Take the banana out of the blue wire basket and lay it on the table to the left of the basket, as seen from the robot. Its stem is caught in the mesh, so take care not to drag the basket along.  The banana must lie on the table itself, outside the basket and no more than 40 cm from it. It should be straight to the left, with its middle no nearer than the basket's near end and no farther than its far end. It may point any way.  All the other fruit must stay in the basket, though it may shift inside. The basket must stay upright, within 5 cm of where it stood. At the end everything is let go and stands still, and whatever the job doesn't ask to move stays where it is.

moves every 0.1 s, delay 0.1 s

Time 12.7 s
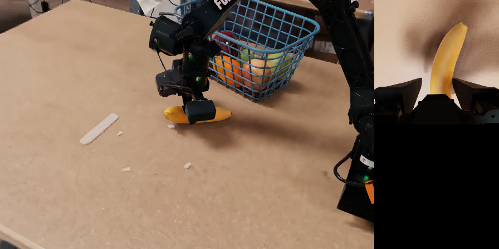C538 R505649445493599515523516404056

hold
R501487498500500500524
R502474496500500500524
R503460495500500500515
R503453495
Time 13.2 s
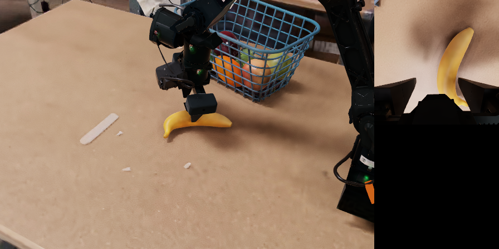C538 R506640444494599515523516404079

R502453496
R502458497
R501477499
R500492500
hold
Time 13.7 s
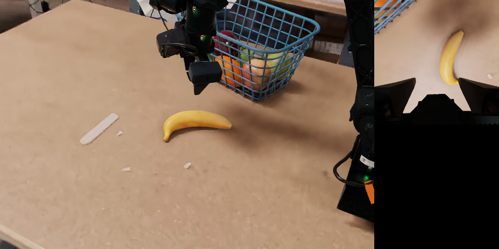C538 R507624443493599515523516404079

hold
hold
hold
hold
hold
